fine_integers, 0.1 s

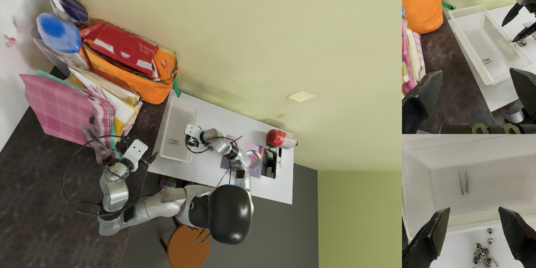R 272 108 156, 4 44 -90, 100 -8 1, 60. L 160 280 245, 73 -32 -60, -37 -93 4, 82. Camera 84 237 864, 29 -24 -93, 22 -92 31
27187,10780,15594,-20530,-18961,-4838,5959,16038,28010,24530,25937,-4744,12882,8220

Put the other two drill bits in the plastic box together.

27230,10953,16133,-20443,-18829,-4951,5986,16039,28020,24533,25944,-4748,12884,8220
